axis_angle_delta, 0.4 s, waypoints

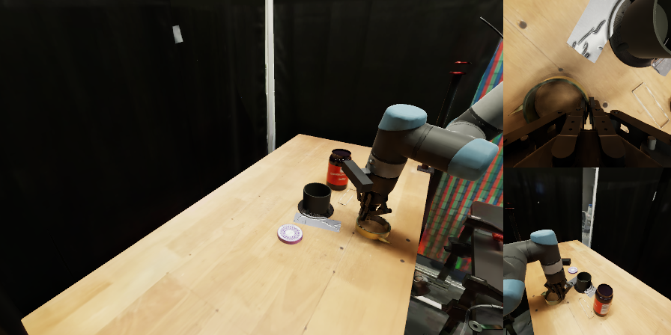R 451 61 29, 12 -10 -99, 75 -64 16, 4. Camera 339 660 464, 58 -67 -47, -77 -64 -3

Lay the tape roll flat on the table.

position: -0.2 0.0 0.3; rotation: 0.96 0.27 -0.01 0.3; gripper: 2.7
